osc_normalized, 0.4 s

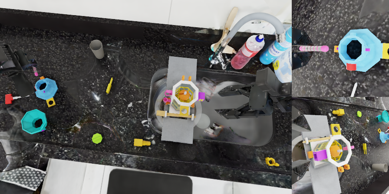R 395 -174 178, 7 67 -73, 98 -18 -7, 60. L 504 562 74, 36 18 -92, -55 84 -5, 10. Camera 160 48 884, 31 4 -95, 12 -99 0

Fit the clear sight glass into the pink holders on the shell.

[-0.097, -0.266, -0.033, -0.035, 0.065, -0.136, -0.17, -0.003, -0.200, 0.085, -0.149, 0.093, 0.112, 1.00]
